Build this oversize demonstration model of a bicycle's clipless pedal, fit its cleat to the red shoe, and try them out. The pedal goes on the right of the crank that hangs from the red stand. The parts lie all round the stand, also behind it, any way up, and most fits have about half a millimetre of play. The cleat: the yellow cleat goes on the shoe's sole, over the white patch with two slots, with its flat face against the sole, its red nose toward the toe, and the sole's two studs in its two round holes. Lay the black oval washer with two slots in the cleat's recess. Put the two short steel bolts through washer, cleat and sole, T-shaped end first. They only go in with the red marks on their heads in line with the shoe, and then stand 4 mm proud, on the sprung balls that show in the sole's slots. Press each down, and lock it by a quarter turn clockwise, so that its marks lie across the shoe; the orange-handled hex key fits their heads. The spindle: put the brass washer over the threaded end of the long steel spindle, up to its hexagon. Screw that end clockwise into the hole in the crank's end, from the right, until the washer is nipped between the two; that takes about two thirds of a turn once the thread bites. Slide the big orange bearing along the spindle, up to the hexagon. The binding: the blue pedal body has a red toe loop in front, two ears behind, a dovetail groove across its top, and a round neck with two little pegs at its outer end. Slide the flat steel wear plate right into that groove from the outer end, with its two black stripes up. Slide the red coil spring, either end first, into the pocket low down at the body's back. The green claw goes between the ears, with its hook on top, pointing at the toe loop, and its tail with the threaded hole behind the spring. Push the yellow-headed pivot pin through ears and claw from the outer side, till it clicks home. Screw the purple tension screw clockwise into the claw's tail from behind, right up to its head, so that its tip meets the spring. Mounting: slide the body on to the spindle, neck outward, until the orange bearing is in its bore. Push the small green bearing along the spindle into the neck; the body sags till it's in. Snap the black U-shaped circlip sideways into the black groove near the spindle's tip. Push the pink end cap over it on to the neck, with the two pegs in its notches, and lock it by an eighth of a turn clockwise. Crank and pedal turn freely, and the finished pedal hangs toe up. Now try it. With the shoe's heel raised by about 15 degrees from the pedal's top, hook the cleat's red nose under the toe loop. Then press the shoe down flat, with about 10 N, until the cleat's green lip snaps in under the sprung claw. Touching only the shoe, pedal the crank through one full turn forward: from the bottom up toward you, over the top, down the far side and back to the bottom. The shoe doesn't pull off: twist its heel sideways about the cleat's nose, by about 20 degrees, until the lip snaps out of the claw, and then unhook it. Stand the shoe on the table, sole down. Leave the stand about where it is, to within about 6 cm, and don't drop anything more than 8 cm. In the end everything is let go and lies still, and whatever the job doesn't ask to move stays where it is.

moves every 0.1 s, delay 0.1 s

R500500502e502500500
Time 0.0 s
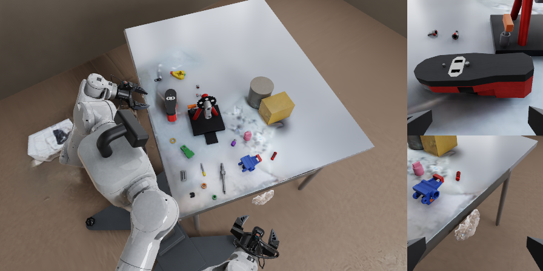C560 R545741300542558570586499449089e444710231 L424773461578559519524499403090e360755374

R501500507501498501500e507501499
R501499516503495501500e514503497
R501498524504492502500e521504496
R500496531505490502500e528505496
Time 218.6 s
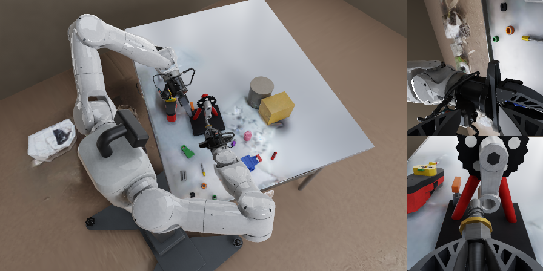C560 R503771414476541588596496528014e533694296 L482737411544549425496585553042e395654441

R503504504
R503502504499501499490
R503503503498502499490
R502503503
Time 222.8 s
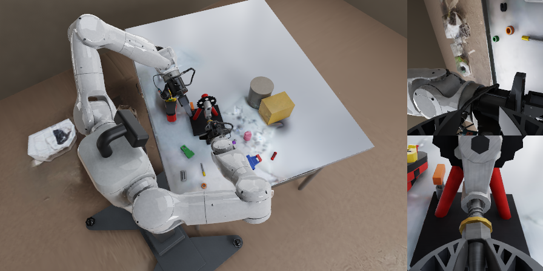C560 R504775424482551584597495525014e533694308 L482737411544549425496585553042e395654441

R500500503
R500500503
R500500503
R500501502
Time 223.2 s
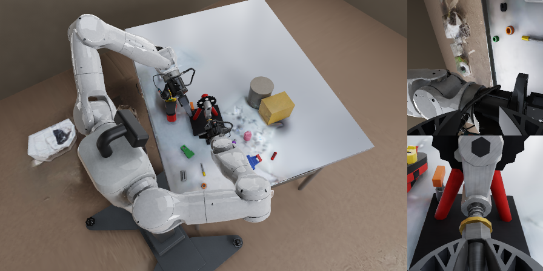C560 R504775425482551584597495525014e533694309 L482737411544549425496585553042e395654441

R500501503
R500501503
R500500500
R500500500
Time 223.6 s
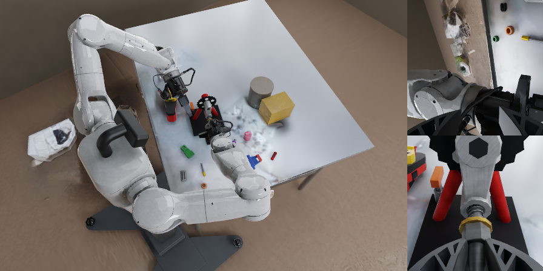C560 R504776426482551584597494524014e533695310 L482737411544549425496585553042e395654441

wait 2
R500500501
R499501502
R498501503
R498500503500501499490
R499500502
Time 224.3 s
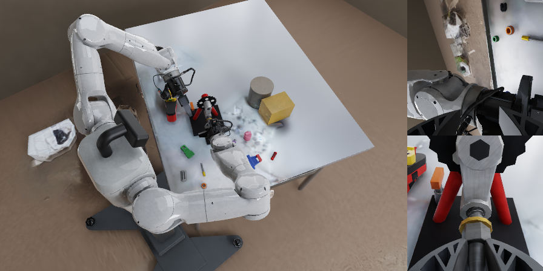C560 R504776427482551584597494524014e533695311 L482737411544549425496585553042e395654441

R498501502
R498501502
R499500502
R499500502
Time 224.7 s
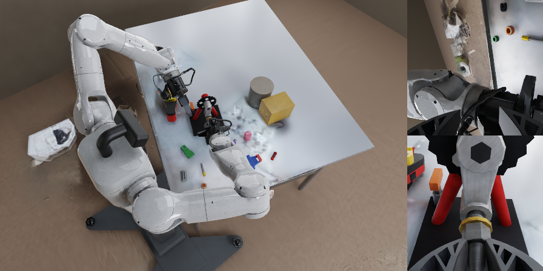C560 R504776427483551584597494524014e532695312 L482737411544549425496585553042e395654441

R499500503
R500501503
R500501502
R499501502
